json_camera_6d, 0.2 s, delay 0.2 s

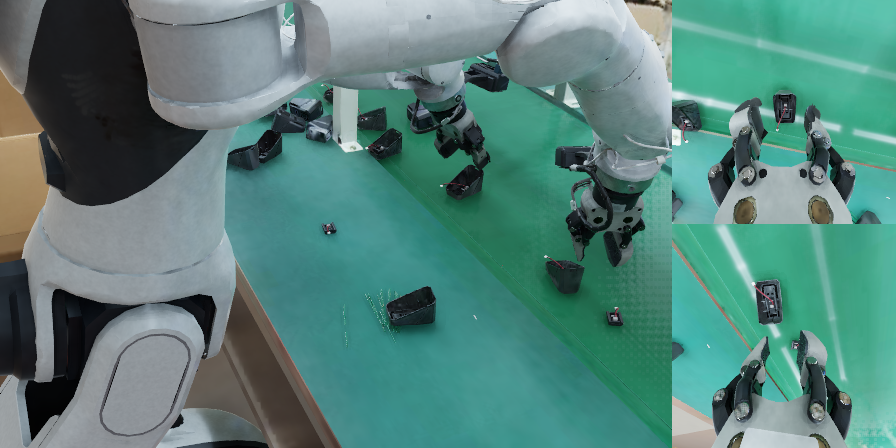R 364 42 1096, 0 69 72, 100 -2 1, 39. L 231 -120 1355, 39 57 72, 60 44 -67, 55. Camera 696, 0 -84 -54
{"right": {"position": [0.364, 0.042, 1.096], "rotation": [-0.023, -0.724, 0.689, 1.000, -0.020, 0.013], "gripper": 0.039}, "left": {"position": [0.231, -0.120, 1.355], "rotation": [0.698, -0.696, 0.169, 0.600, 0.440, -0.668], "gripper": 0.055}}

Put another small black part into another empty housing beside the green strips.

{"right": {"position": [0.379, 0.070, 1.077], "rotation": [0.052, -0.762, 0.646, 0.998, 0.026, -0.049], "gripper": 0.038}, "left": {"position": [0.233, -0.132, 1.345], "rotation": [0.696, -0.697, 0.171, 0.599, 0.433, -0.674], "gripper": 0.056}}
